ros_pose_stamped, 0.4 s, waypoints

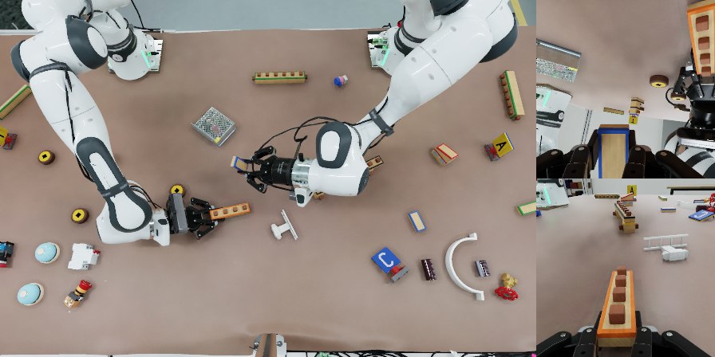R 607 -144 13, -25 87 -43, 96 27 0, 32. L 501 -55 171, -27 -87 -42, 96 -23 -14, 31. Camera 861 37 1038, -35 -2 -94, -1 100 -2
right_pose: {position: {x: 0.6074, y: -0.1438, z: 0.0131}, orientation: {x: -0.508, y: -0.675, z: -0.324, w: 0.426}}
right_gripper: {position: 0.0315}
left_pose: {position: {x: 0.5010, y: -0.0547, z: 0.1710}, orientation: {x: 0.639, y: 0.549, z: -0.457, w: 0.286}}
left_gripper: {position: 0.0314}

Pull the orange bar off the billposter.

right_pose: {position: {x: 0.6055, y: -0.1430, z: 0.0161}, orientation: {x: -0.509, y: -0.673, z: -0.323, w: 0.429}}
right_gripper: {position: 0.0465}
left_pose: {position: {x: 0.5008, y: -0.0545, z: 0.1713}, orientation: {x: 0.640, y: 0.549, z: -0.456, w: 0.285}}
left_gripper: {position: 0.0004}
